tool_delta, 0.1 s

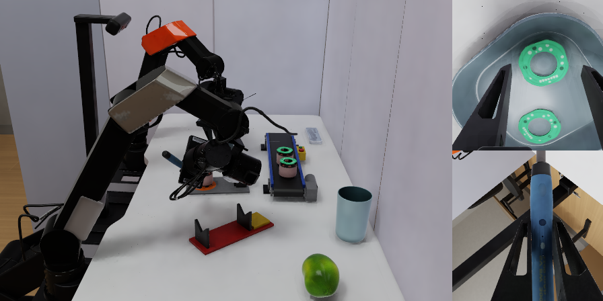R -97 453 958, -41 51 76, -20 76 -62, 15. L -22 540 1320, 14 96 25, 86 1 -51, 52. Camera 573, 0 40 92, 100 0 0

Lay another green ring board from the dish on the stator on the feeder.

R500500500500500500485 L499499508500500500499
